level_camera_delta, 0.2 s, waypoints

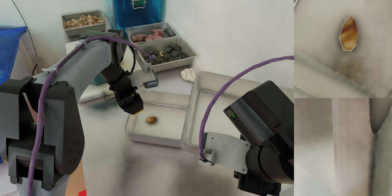R 195 384 191, 7 90 43, 27 -43 86, 12. L -36 464 436, 38 92 12, 32 0 -95, 56. Camera 595, 0 71 70, 100 0 0

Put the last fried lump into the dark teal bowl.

R498499502501499501488 L500500500500500500501
